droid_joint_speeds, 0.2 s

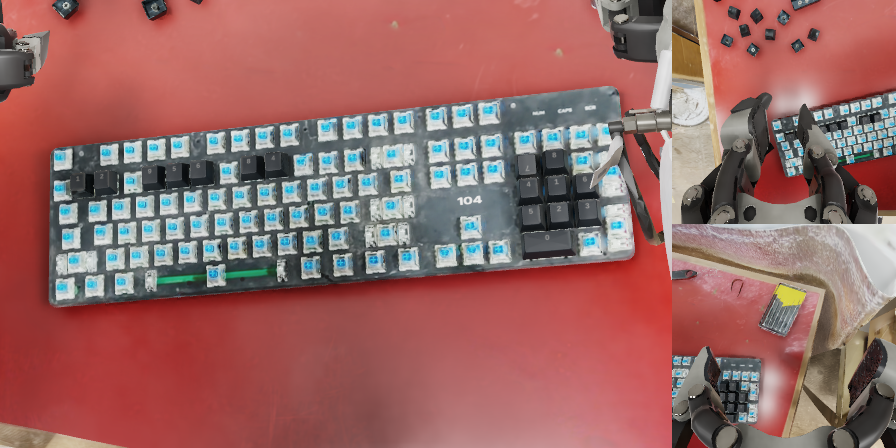R joints -88 -79 92 -126 -77 -3 63, 463 -242 194, 81 12 -57, 16 -99 2, 121. L joints 81 -88 -85 -120 86 1 -86, 428 209 150, 55 -6 -84, -10 -99 0, 22. Camera 112 -205 848, 26 24 -94, 10 -97 -22

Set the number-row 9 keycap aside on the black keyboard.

[0.00, 0.00, 0.00, 0.00, 0.00, 0.00, 0.00, 0.00, -1.04, 2.18, 1.82, 0.28, -1.59, 2.49, -0.04, 0.87]
